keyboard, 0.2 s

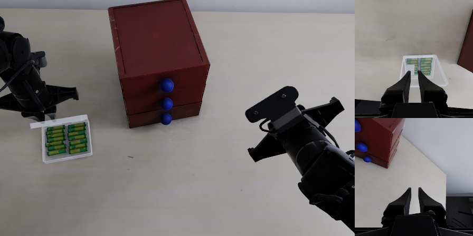R 222 507 272, 7 66 75, 78 -50 37, 16. L -255 631 322, 1 100 -3, 98 -1 20, 18. Camera 722, 5 89 46, 100 -5 0

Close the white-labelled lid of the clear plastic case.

R> x1 L> d5 f8 s19 i1
